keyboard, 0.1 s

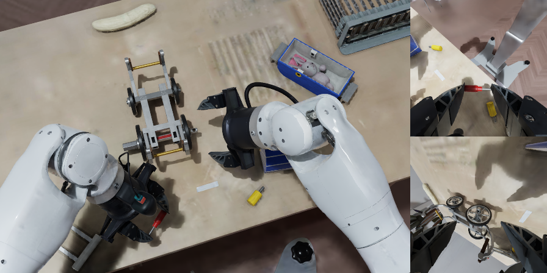R 3 908 361, -59 76 27, 24 49 -84, 86. L -93 931 194, 43 87 -24, -48 -1 -88, 51. Camera 1003, 0 93 36, 100 0 0

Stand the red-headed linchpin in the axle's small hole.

R> x1 L> d6 f10 e3 x14
